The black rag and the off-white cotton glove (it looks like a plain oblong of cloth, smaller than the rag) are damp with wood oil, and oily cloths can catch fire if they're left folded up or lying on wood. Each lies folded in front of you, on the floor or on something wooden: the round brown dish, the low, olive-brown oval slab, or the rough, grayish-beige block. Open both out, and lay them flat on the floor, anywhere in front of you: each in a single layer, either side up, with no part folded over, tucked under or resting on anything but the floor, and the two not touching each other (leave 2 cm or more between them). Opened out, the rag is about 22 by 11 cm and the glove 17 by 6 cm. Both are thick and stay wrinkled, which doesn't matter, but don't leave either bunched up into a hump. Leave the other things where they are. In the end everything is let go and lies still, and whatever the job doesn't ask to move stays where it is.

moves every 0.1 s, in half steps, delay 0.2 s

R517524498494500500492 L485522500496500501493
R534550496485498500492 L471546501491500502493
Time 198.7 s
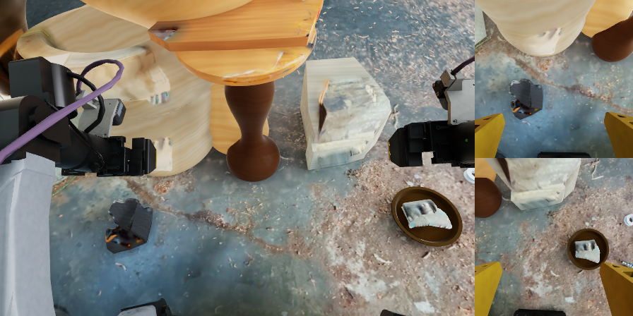C556 R570599317501588548600499500093 L434603320500590544600501498093

R545568495482496499495 L460560502487500503500
R550572499482494499490 L457562505488504505492
R547570502484490500491 L458560510490506506492
R544564505485490500495 L460562512490508506495
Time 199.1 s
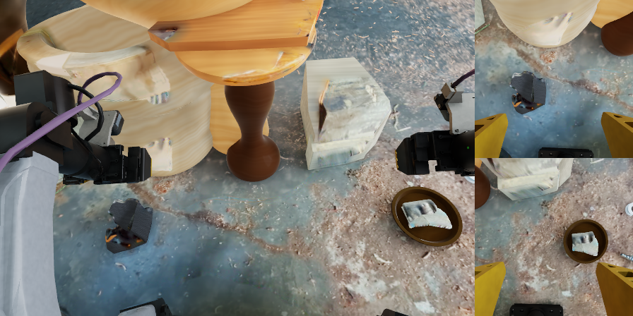C556 R576609315502593538600499498081 L429612319499593537600501501083

R544564505485488500491 L458564512490508506492
R545568503484488500491 L455564513490508506492
R545568501484490500495 L454562511490508506500
R548570500484490500491 L454564511490506506492
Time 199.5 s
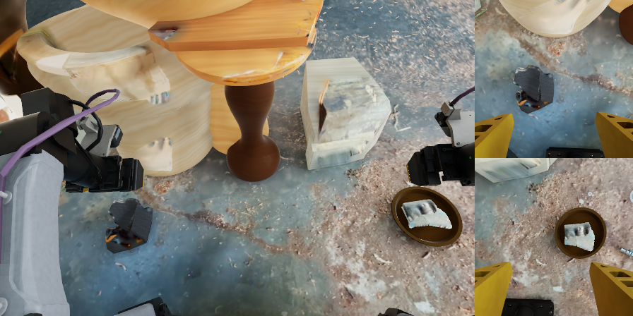C556 R584620314501596528600499500069 L423622319498596530600502501072

R550570499482490499491 L452566510490506508492
R552570497482492497495 L452566508488506507500
R555572496480492497491 L450566508488506507492
R554574491478492496491 L451566506488506507492
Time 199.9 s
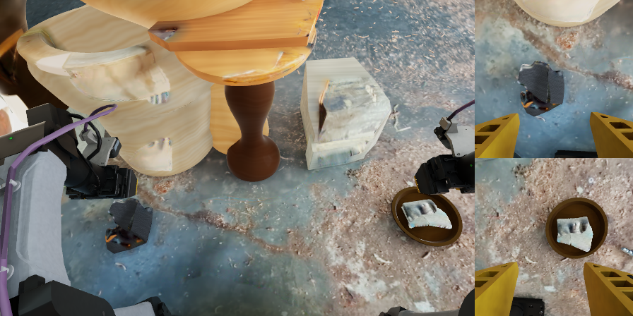C556 R591632314498598518600501502060 L416633319497597523600503500064

R552568491480492497495 L453562504488506507500
R537550491484494498500 L466546504490506506500
R532542490486494496491 L470538503492506506492
R527536491488494497491 L473534499492506506492
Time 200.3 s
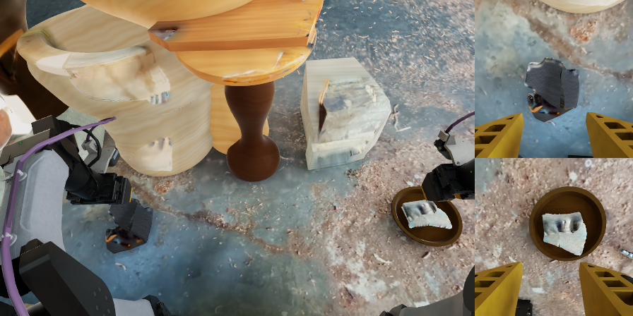C556 R598642314498600509600501504052 L410642320496599517600505499057

R528538489486496498495 L474536497491504504500
R524536488485496500500 L476536496491504504500
R520532487487496501500 L481530495491504502500
R518524488490496499500 L485526494493504502500
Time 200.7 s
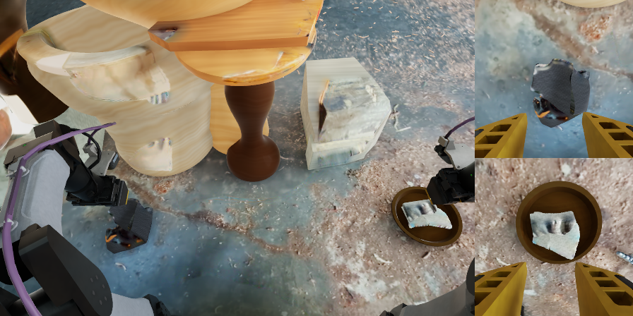C556 R602647314499600504600500506043 L406647320494599515600506498049

R516520488490498499500 L487522495493504502500
R514522487489498501500 L487524495491504502500
R513522489489498501500 L487524495492502500500
R513520489489498501500 L487524493492502500500
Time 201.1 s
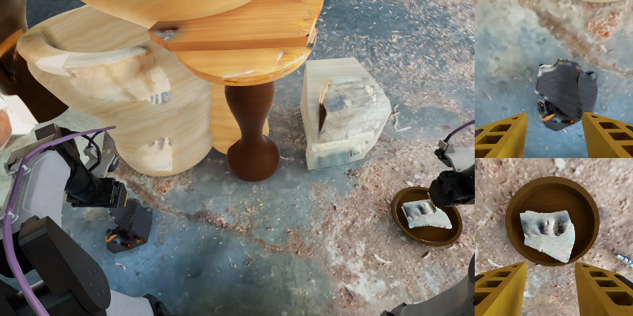C556 R604650314500600503600500506043 L405649321493599513600507497049

R509514490492498500500 L492516492494502500500
R507508489494498500500 L494512492494502500500
R506504491 L498512491494504500500
R504504491 L498512491494504498500
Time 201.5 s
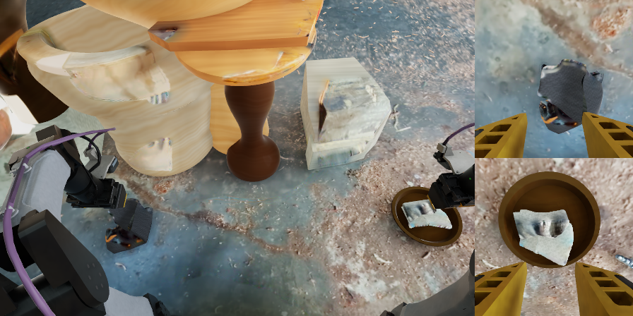C556 R605652314500600500600500507043 L404650321493599512600508497049

R503504490 L498512491494502498500
R503504490 L498510491494502498500
R503502490 L500510492
R500502492 L500506494
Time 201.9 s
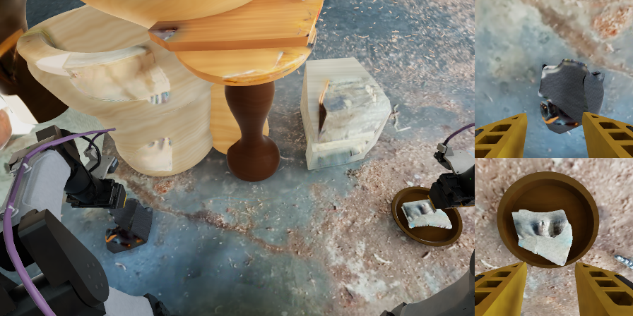C556 R606652314500600500600500507043 L403651321493599512600507497049

R500500494 L502504494
R497498495 L501502496
R497498497
R497498497
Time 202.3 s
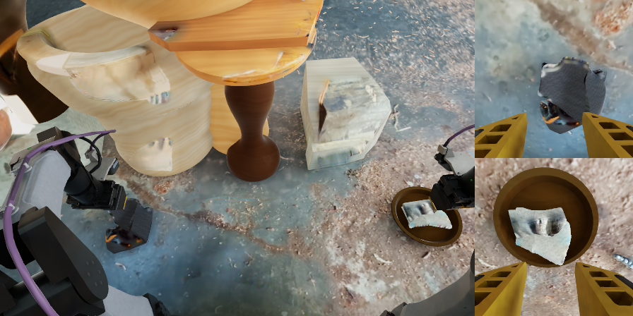C556 R606653313501600499600499507043 L403652320493599510600507496049

R497496497
R498496499
hold
hold
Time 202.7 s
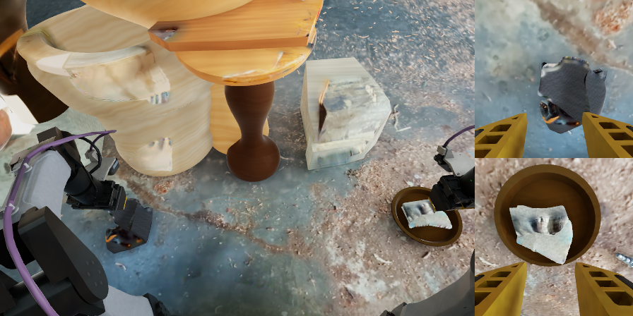C556 R606653312500600498600500507043 L403652320493599510600507496049

hold
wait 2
R502508501 L494504500502500484500
R504516499 L488508499506498469500
R504524499 L485510500508498454500
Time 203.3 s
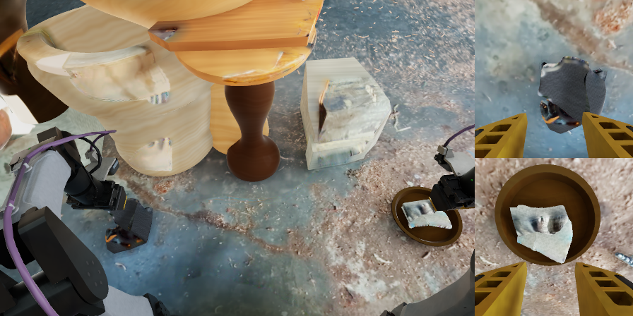C556 R606652312500600498600500507043 L403652320493599510600507496049

R507532498 L494500509514502446500
R507538498 L504490516518506441500
R509542498 L511488515518506439500
R510542501 L517488513519506437500
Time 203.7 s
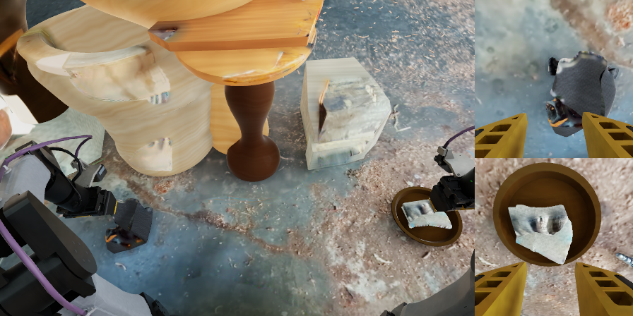C556 R606654312499600497600501507043 L396657318513599511599487501049

R510540503 L520488511517504434500
R510540503 L526488511517504434500
R508540502 L528486511517502436500
R506540502 L540492513515502450500
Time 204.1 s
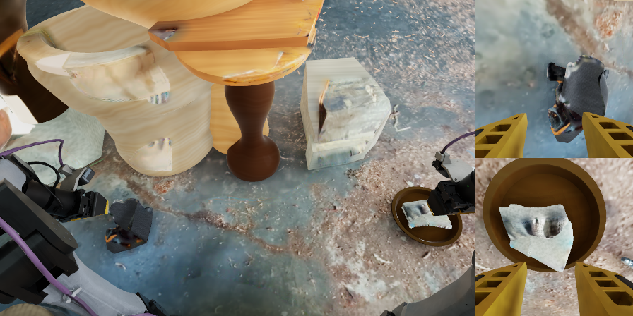C556 R607659312499600497600501507043 L393660319538591516592462500049

R506538502 L548496515511502466500
R505532503 L547494516510502476500
R505528503 L546500514507500481500
R504526501 L541502517506500483500
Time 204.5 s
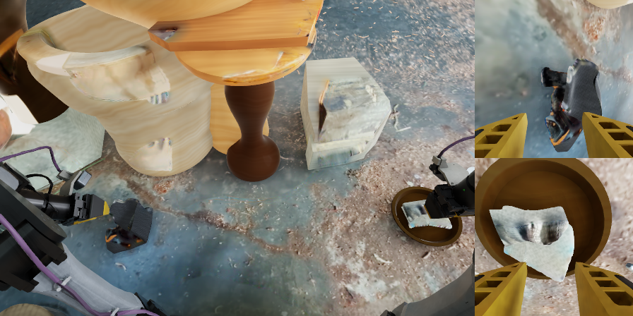C556 R607662312499600497600501507043 L395662319551584520586449498049

R502526501 L536502520507500487500
R502524501 L531502525509500490500
R502524501 L531504523507498489500
R502524499 L531502523507498489500
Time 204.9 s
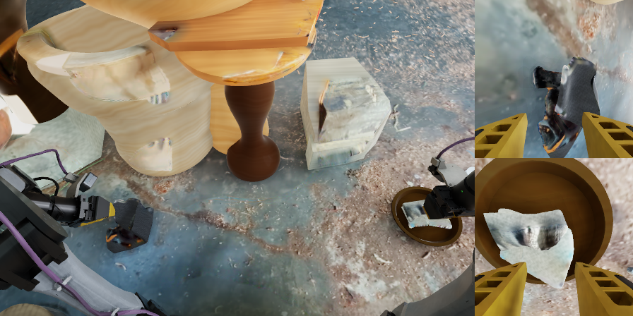C556 R607664312499600497600501507043 L398664319553583519584446497049

R501522498 L529500522507498489500
R501520498 L524496521506496491500
R501518498 L522492520506496491500
R501518498 L520490518505496489500
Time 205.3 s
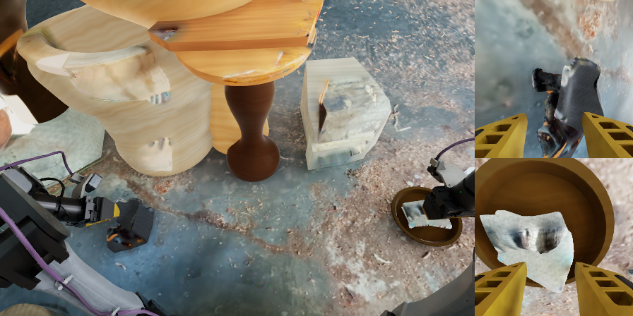C556 R608665312500600498600501507043 L400666320553583519584447496049

R501518498 L520488518505496489500
R501514498 L520488518505496489500
R502508501 L520488518505496489500
L519488515504498491500
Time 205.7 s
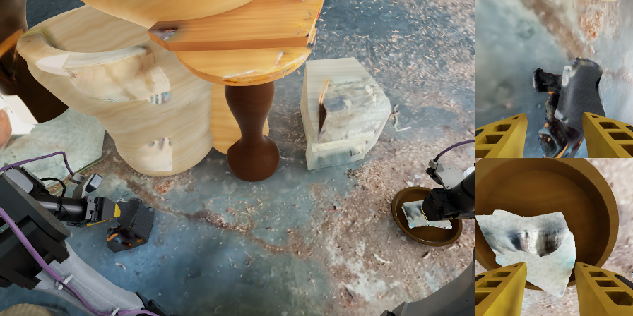C556 R607666312500600498600501507043 L400667320553582519584446496049

L514490510504498493500
L507494504
L504496499
L501498496
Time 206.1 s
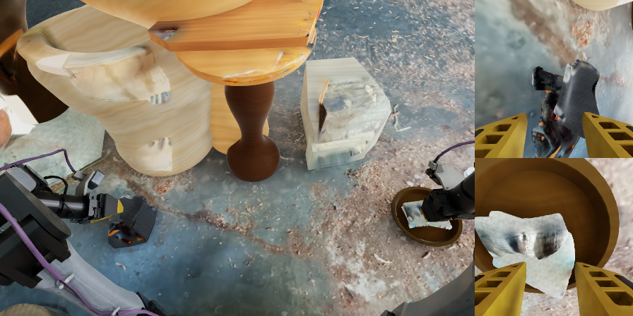C556 R608667312500600498600500507043 L402666322556580522582444496049

L501498496
L501498496
L501498496
L501498496
L501498496
L501498496
L501498496
L501498496
L501500496
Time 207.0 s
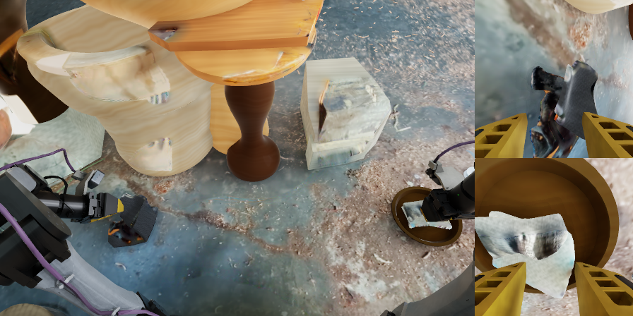C556 R608667312500600498600500507043 L402665323556580523582443496049

hold
hold
hold
hold
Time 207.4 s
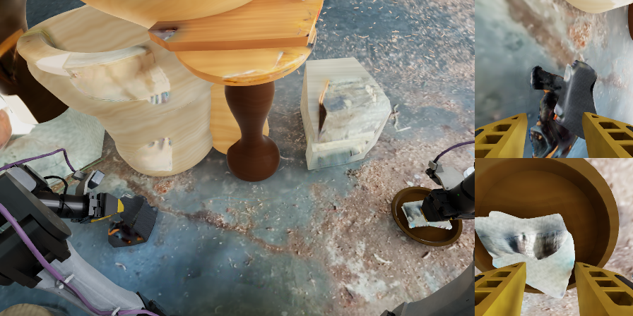C556 R608667312500600498600500507043 L403665322556579522582443496049

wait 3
L507500504498508501500
L512498509498514501500
L513498512499518502500
L507500512499516502500
R500500500 L505504514501518502500
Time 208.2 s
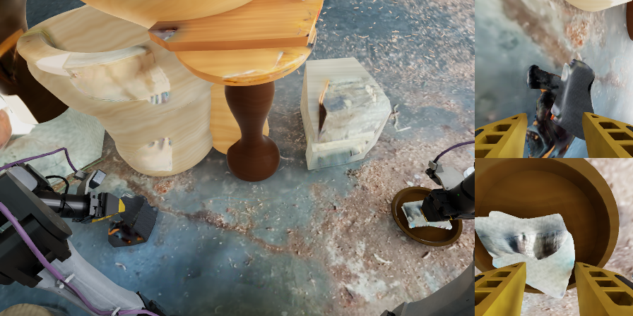C556 R608667312500600498600500507043 L404665323558579521581442495049

L505506512501520502500
R500502500 L507506514501524504500
L509504515501524504500
L503506511501520504500
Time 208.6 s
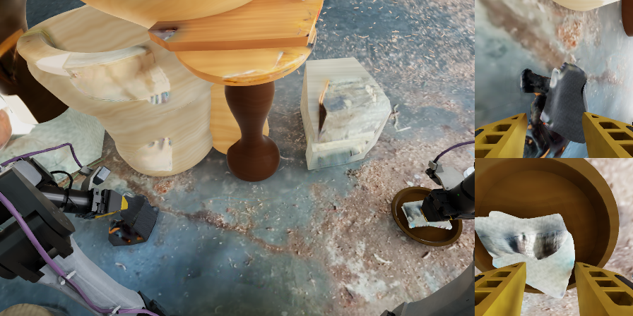C556 R608667312500600498600500507043 L406664324559579517580441490049

L498506506501514504500
L495508503501510504500
L493506502501508504500
L493506502501508504500
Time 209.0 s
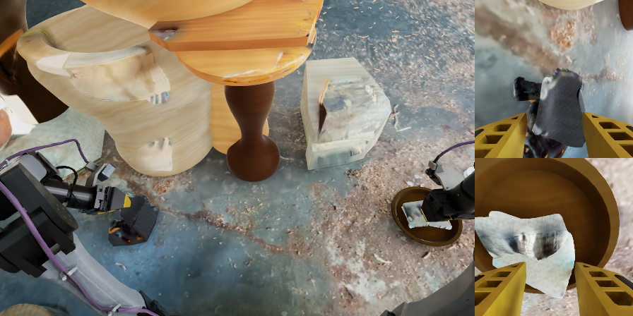C556 R608667312500600498600500507043 L407664325560579514580441485049

L493506502501508504500
L495506503501506504500
L498506501
hold
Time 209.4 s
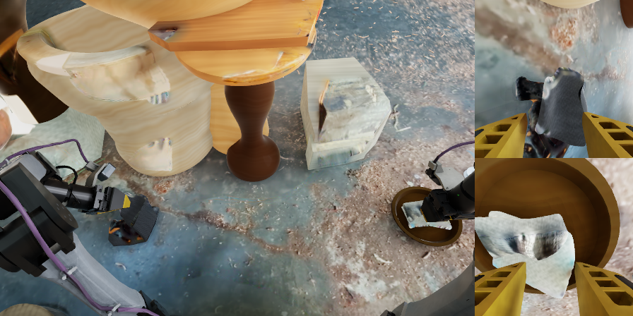C556 R608667312500600498600500507043 L407664326560579513580442484049

hold
hold
hold
hold
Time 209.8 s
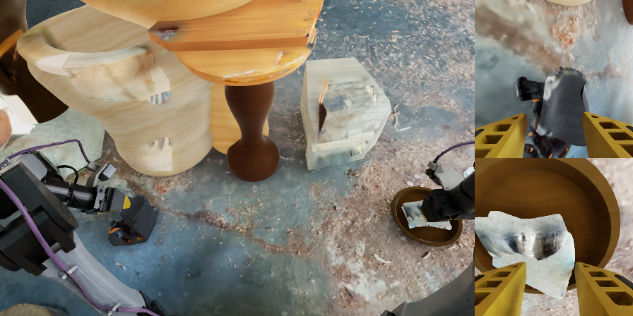C556 R608667312500600498600500507043 L407665325559580512580443483049

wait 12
R501500502500500500460 L498500501500500500460
R502500501500500500460 L499500502500500500460
R502500501500500500480 L499500502500500500472
R500498500500500500493 L500500500500500500491
R499498502500500500493 L500500500500500500492
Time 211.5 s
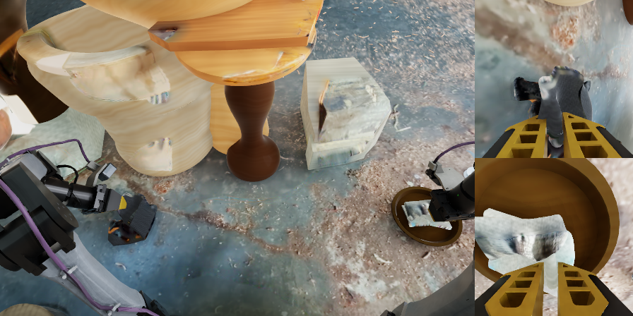C556 R608667312500600498600500507009 L407665326559580512580443482009

R500498500500500500493 L500500500500500500493
R500498500 L500500500500500500493
R496468501505500497493 L501490498503498505493
R489438501510500494493 L503480497505496512493
R485410502514500493493 L504472493506494518493
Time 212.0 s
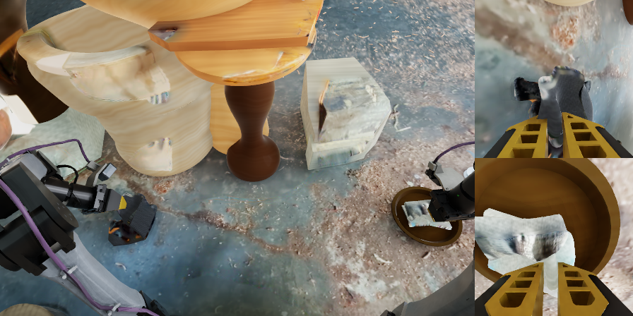C556 R608667312500600498600500507009 L407665326559580512580443482009

R485410502514500493493 L504470493506494518493
R484398504517502492493 L502464492507494520493
R480394505516502494493 L500464492509492521493
R476384506519502492493 L503462488509492523493
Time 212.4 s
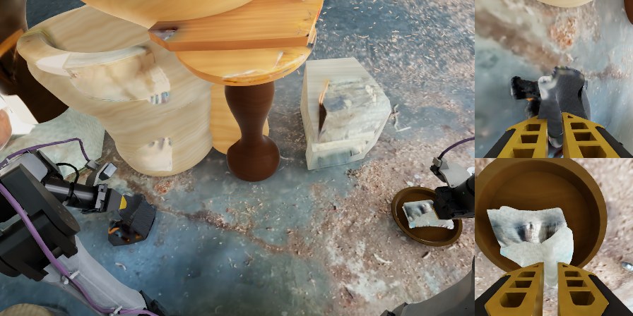C556 R608659311504600502600496507009 L407662325554583515584448482009

R475400508516500494493 L502466492507494520493
R469398506518500494493 L500464494509492523493
R464398505518500496493 L500466492509492523493
R461390506520500495493 L501462488510490525493
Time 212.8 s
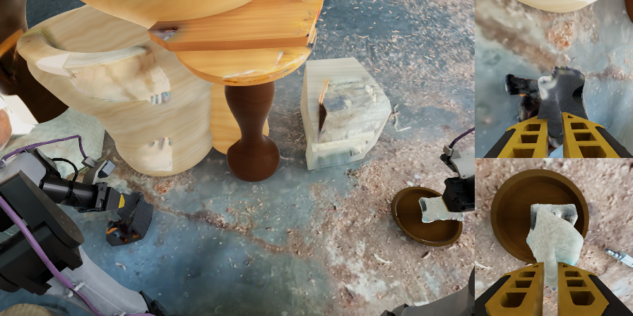C556 R607647311508599507599492507009 L408658325547587518588456482009

R444388508522500495493 L501456490511490528493
R428394508521502497493 L501452490512488532493
R427416504516502500493 L498462491511490528493
R419436502513504505493 L498464491511488528493
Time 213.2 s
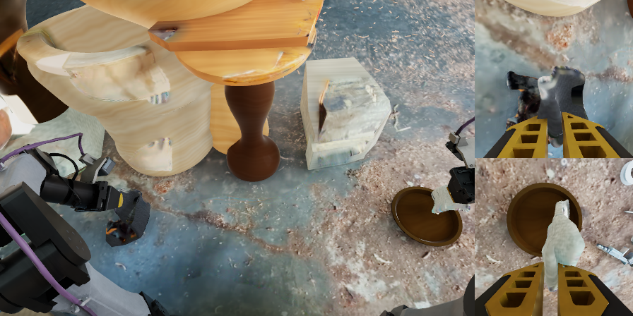C556 R602635313511598514599488507009 L409653323537590523593466484009

R411452500510508509493 L498468491511488528493
R405458500510508509493 L500468492509488527493
R399464498510510509493 L500464494511488528493
R398470496510510511493 L499464496513488528493
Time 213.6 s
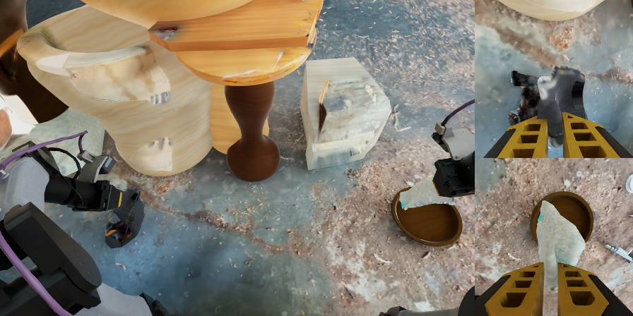C556 R592631314510598515599489507009 L410649321528592526596476485009

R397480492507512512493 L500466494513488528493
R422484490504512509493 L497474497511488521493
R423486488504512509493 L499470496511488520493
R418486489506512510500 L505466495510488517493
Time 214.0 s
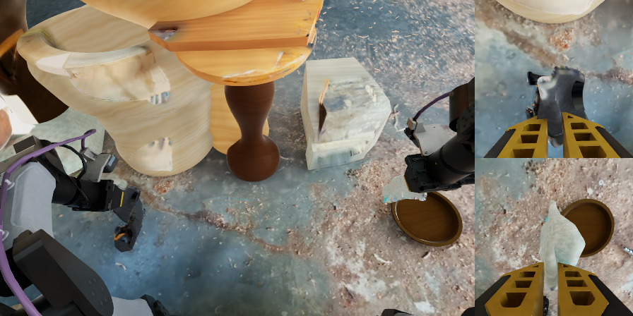C556 R577628315506598517600492506004 L413644320517594529598486487009

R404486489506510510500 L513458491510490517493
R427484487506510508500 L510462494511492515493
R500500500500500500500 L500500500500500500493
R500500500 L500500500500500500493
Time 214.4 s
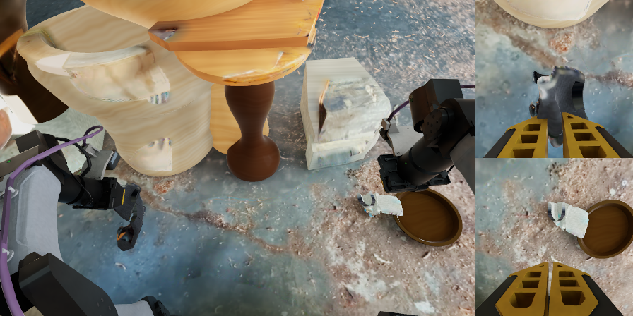C556 R562629316503599517600496506000 L415639320510594533599493488009

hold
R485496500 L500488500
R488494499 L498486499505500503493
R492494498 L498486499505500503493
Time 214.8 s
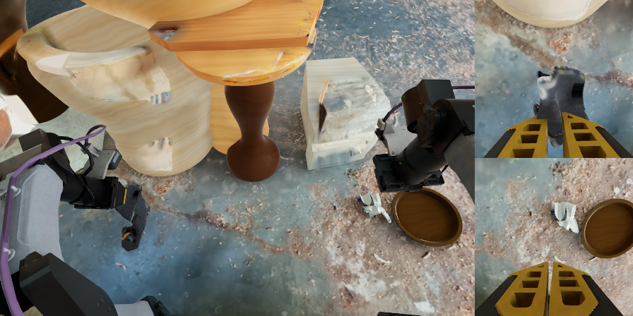C556 R563629316503599516600497505000 L415641320512594531599492489009

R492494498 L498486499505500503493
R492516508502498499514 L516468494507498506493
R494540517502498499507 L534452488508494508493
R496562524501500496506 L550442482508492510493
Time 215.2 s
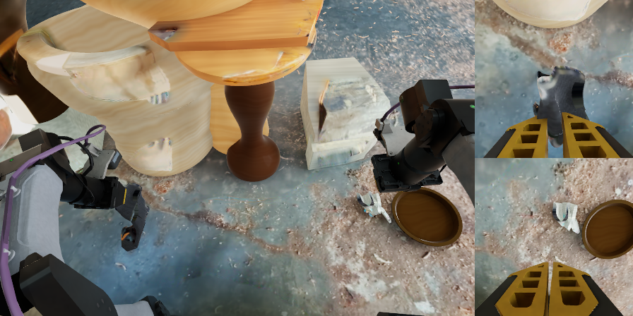C556 R563630316503599516600497506003 L415640320511594532599493488009

R499568535505500495500 L553442479504488509493
R499566545508500492507 L547448477499484510493
R501564550510502492506 L543450478499482510493
R503540544512502493500 L523466483498482508493
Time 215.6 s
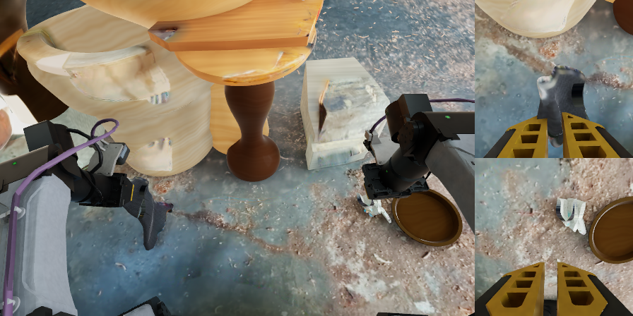C556 R562641316503599511600496507010 L426630318507593537599498487009

R504538540512502493505 L517468484498482508493
R504534538512502493505 L514470487498482508493
R502538533510502494500 L521468489500486508493
R503528528508502494500 L511476490502486507493
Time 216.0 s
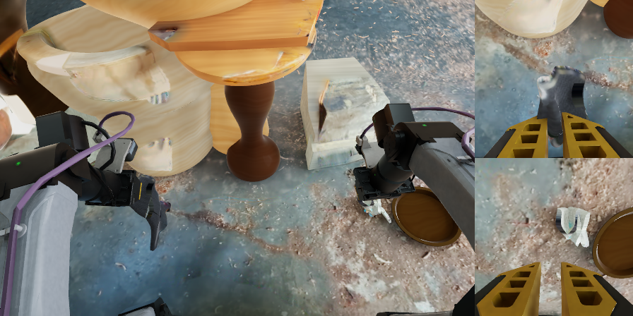C556 R561648320505599512600494508016 L431625315503593537600501490009

R504522526508502494505 L504478491502486507493
R502518525508502494505 L502482494502486507493
R502522523507502496500 L505480497502488507493
R501522519505502495500 L502480499502488507493
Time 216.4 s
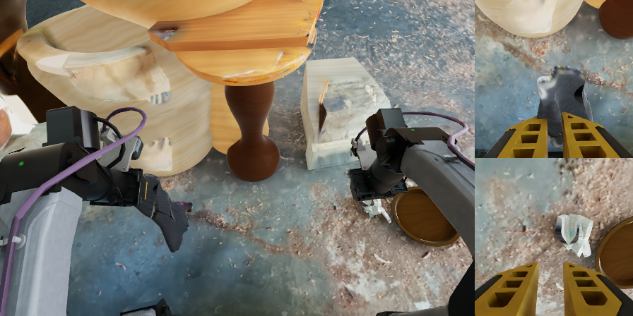C556 R561653323507599514599492508022 L435621314500593537600503492009

R504518518505502495500 L500480500504488507493
R504516518505502495500 L500480500504490507493
R502518517505502497500 L502482499504490507493
R502516515505502497500 L500482500504490507493
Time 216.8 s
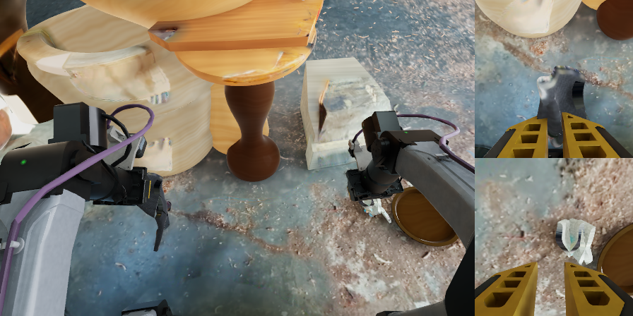C556 R561656324508599514599491508022 L438619313499593538600504494009

R501512513505502497500 L495486503502490507493
R501506513505502497500 L491490504503490505493
R501502511505502497500 L488494505503492505493
R502502509 L490496506503492505493
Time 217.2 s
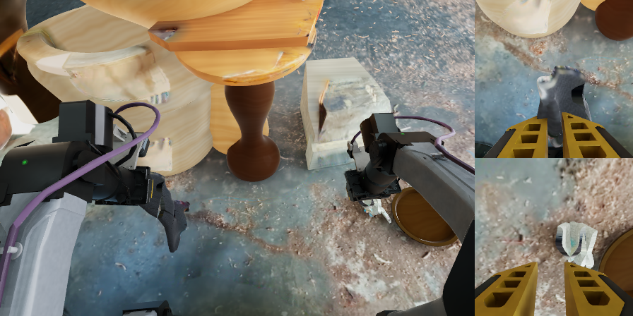C556 R561657325508599514599491508022 L439617312497592538600505495009

R502502509 L490496506503494505493
R502502509 L490496506503494505493
R502502507 L492496506503496503493
R503502505 L494496507
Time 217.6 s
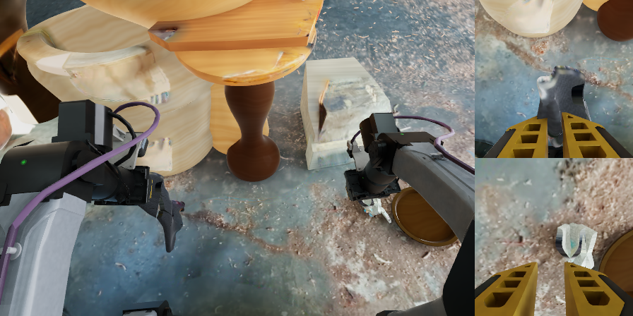C556 R561657325508599515599491508022 L438617312496593538600506496009

L496496507
L496496507
L498496506
L498498506
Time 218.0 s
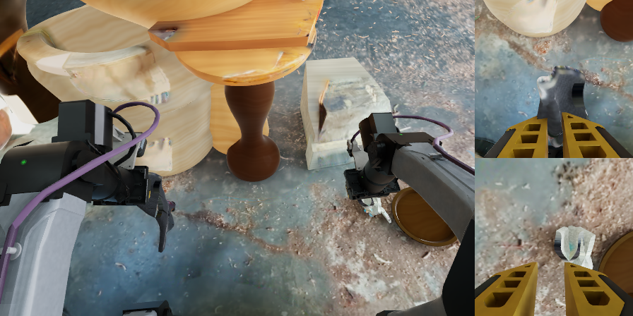C556 R562658326509598516599490507022 L438617312495592538600507497009

L498498506
L498498506
L500498506
L500498506
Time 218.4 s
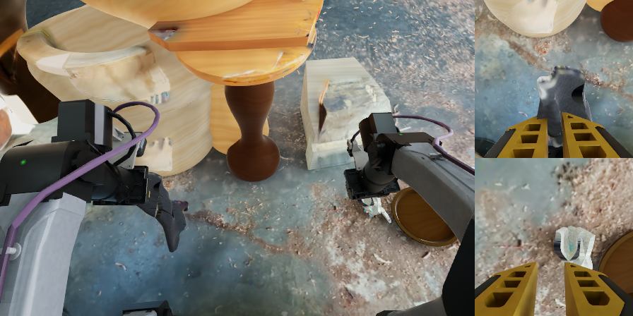C556 R562658326509598516599490507022 L438617312495592538600507497009

L501498504
L501498504
hold
hold
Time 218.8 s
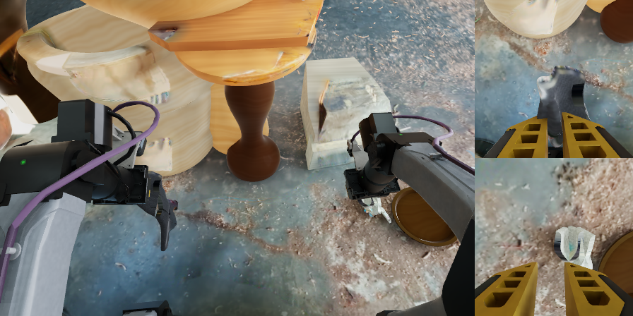C556 R562658326509598516599490507022 L438617313495592539600507497009

hold
hold
hold
hold
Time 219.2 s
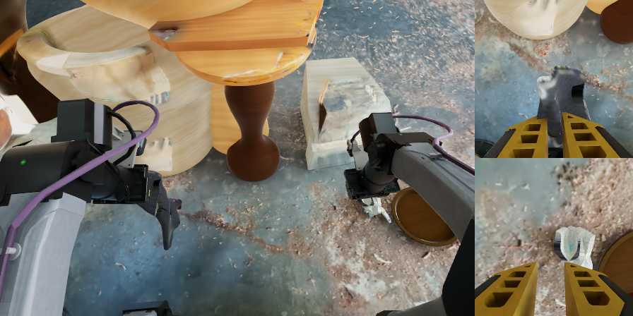C556 R562658326509598516599490507022 L438617313495592539600507497009

hold
hold
hold
hold
